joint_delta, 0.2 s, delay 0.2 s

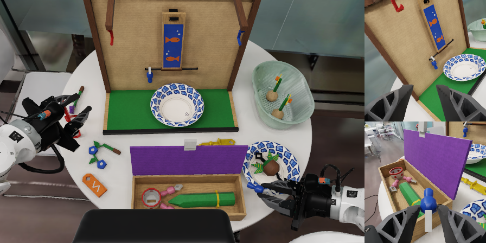R joints -120 24 51 -109 73 -49 27, 248 -270 122, 45 80 -40, 84 -53 -11, 19. L joints 92 10 -64 -134 -60 -2 20, 429 175 258, 82 -48 -32, -57 -73 -38, 27. Camera 3 -3 847, 53 -8 -84, -6 -100 6

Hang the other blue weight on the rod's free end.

R592535462399574561480481 L514331466480664647537501
